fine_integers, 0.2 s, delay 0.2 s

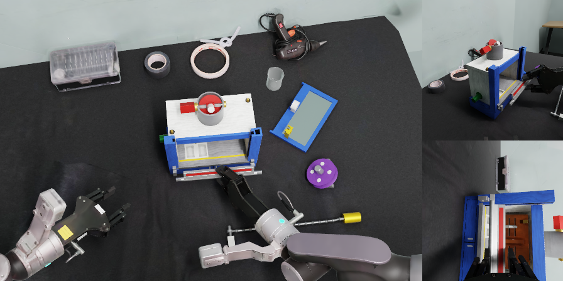R 458 -12 91, 83 49 -27, 31 -1 95, 24. L 438 204 115, 56 -77 -31, -81 -59 0, 35. Camera 88 58 1110, 41 -6 -91, -14 -99 0
45848,-1168,9064,12225,17838,14955,2445,43793,20392,11510,19474,-9902,14178,3525

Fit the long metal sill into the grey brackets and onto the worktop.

47227,-497,8664,9517,15963,15779,0,43791,20393,11495,19486,-9921,14167,3646
